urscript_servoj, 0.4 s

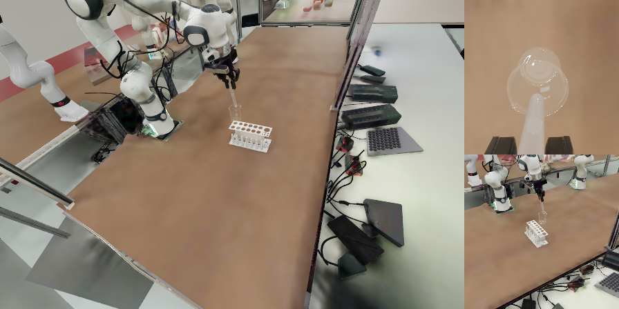R joints 27 -13 -3 -139 12 129 106, 424 227 249, 1 19 -98, -100 -3 -1, 18. Camera 894 -574 752, -37 54 -76, 89 44 -12
servoj([0.4675, -0.2262, -0.0605, -2.4263, 0.2139, 2.2555, 1.8515])
rq_move(184)

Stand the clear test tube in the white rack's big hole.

servoj([0.4176, -0.0801, -0.0026, -2.0871, -0.0002, 1.9852, 1.9973])
rq_move(255)
